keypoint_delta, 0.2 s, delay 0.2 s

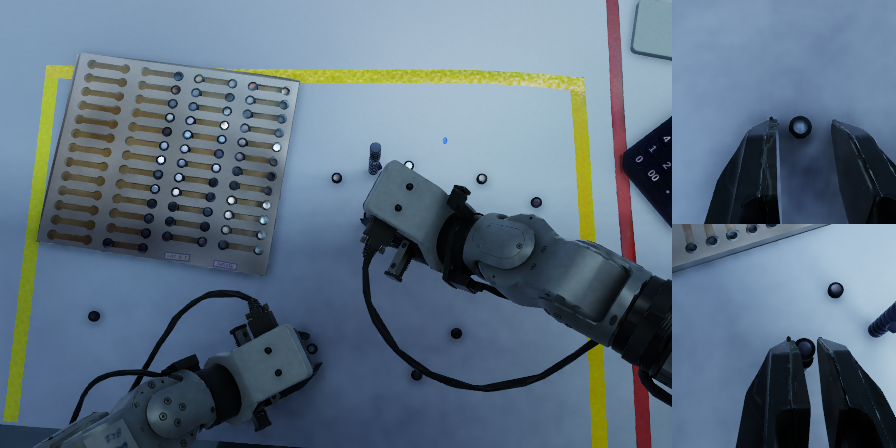R 20 643 130, -65 68 34, 47 1 88, 9. L -47 679 1, 65 69 31, 44 -1 -90, 24. Camera 689, -3 98 19, 100 3 0

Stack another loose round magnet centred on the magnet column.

R501503499506501507497501490 L500501502502500494499500502
